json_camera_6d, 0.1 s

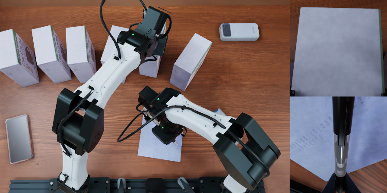R 89 140 859, 13 52 84, 74 -62 27, 10. L 24 -191 852, 15 -26 95, 97 22 -10, 61. Camera 911, -1 -31 -95
{"right": {"position": [0.089, 0.140, 0.859], "rotation": [-0.662, -0.588, 0.464, 0.738, -0.619, 0.269], "gripper": 0.010}, "left": {"position": [0.024, -0.191, 0.852], "rotation": [0.183, -0.939, -0.290, 0.971, 0.219, -0.095], "gripper": 0.061}}

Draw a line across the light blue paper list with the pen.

{"right": {"position": [0.090, 0.142, 0.887], "rotation": [-0.621, -0.618, 0.482, 0.764, -0.616, 0.193], "gripper": 0.000}, "left": {"position": [0.020, -0.181, 0.861], "rotation": [0.191, -0.943, -0.274, 0.971, 0.222, -0.085], "gripper": 0.020}}
